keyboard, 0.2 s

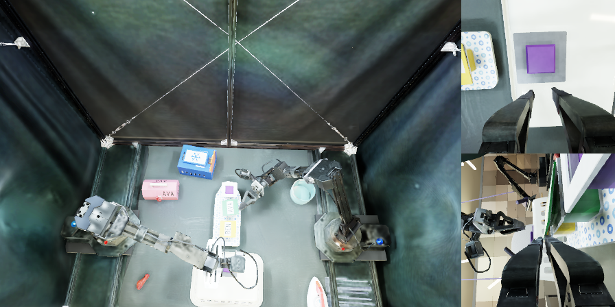R 69 1158 310, -72 0 -69, 2 100 -1, 0. L -21 1104 83, 24 97 -2, -5 -1 -100, 19. Camera 1255, 2 90 43, 100 -2 0

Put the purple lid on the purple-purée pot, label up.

R> a4 f1 L> x1
